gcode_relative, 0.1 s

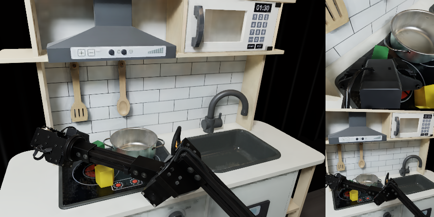R 437 214 26, 50 -62 -61, -77 -64 2, 47. Camera -95 293 352, 83 -42 -37, -44 -90 3

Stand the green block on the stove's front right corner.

G91 G1 X0.1 Y-0.1 Z-0.8 A0.0 B0.0 C0.0 S48.4
